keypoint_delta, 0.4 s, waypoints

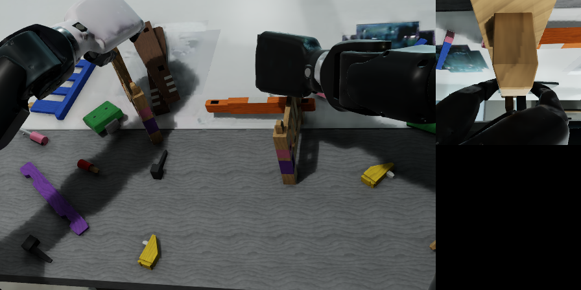R -14 628 608, 13 71 70, -98 0 19, 18, tips 3 92 172, 5 134 184, -7 91 119, -28 92 121, -46 95 119. L -264 589 685, -17 90 40, 76 -13 64, 29, tips 14 103 164, 16 156 170, 22 103 108, 41 105 108, 58 110 105. Camera 720, -15 77 62, 98 19 0

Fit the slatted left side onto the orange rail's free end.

R500500500482500503518500497t500499500i500499500 L486521502495493512484492510i500500500
